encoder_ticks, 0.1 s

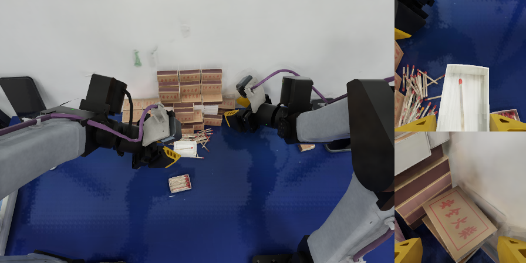R joints -2 111 42 26 -42 -31, 402 -132 28, 56 65 -51, 75 -66 -2, 52. L joints -15 88 44 -23 51 60, 257 29 95, 4 -81 -58, -100 -6 2, 32. Camera 30 -2 604, 46 -4 -89, -4 -100 2
2028,3306,2521,2338,1568,1695,52,1878,3054,2551,1789,2627,2727,32

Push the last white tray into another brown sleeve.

2028,3307,2522,2343,1572,1695,52,1878,3054,2551,1789,2627,2727,26
